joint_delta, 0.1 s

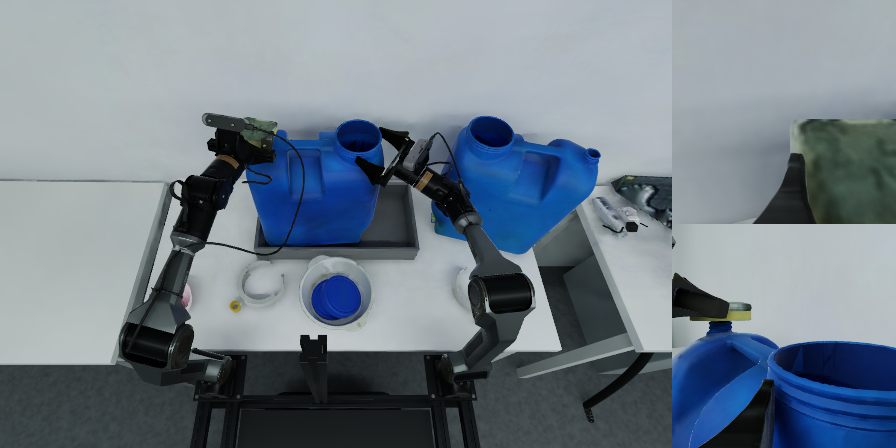R joints 6 99 -76 -63 -59 57, 445 -76 383, 52 84 18, 85 -53 1, 100. L joints -14 81 -89 -2 28 0, 442 191 421, 94 -22 -27, -23 -97 0, 72. Camera -129 21 996, 51 -2 -86, 0 -100 2

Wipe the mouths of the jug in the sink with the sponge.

R500500500500500500480 L546490516405508596489
